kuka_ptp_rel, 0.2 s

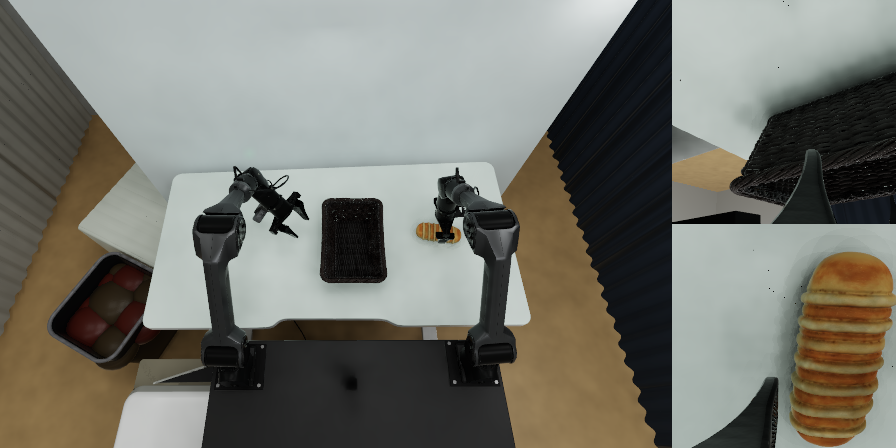R joints 2 133 -88 -6 49 100, 421 -295 69, -2 -7 -100, -100 8 2, 99. L joints -4 131 -93 -35 72 -49, 394 161 134, -20 -53 -83, 88 -47 8, 60. Camera -145 36 1144, 47 1 -88, -1 -100 -1

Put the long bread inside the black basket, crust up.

R: PTP_REL {A1 -0.27, A2 2.51, A3 -1.16, A4 -0.10, A5 -1.06, A6 3.02}
R: GRIP(99.8)
L: GRIP(59.7)
